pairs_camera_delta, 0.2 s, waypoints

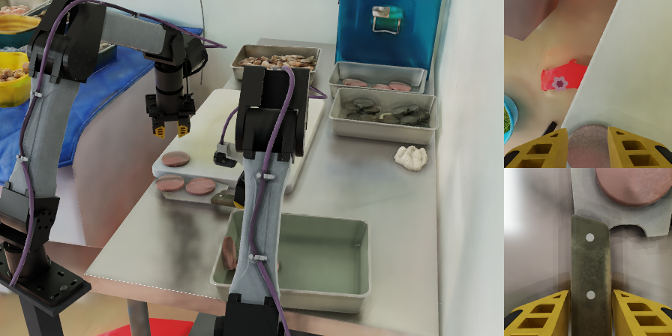R -17 64 1178, -47 69 55, 28 -48 84, 28. L -181 -80 1324, -7 68 73, 98 -7 17, 26. Camera 687, 0 -86 -52

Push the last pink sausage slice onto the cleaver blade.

R: position x=-2 y=+2 z=-1 rotation rx=-0.3 ry=+0.0 rz=-0.1 grip=-28 | L: position x=+5 y=+20 z=+20 rotation rx=-1.5 ry=+1.0 rz=-0.6 grip=-2
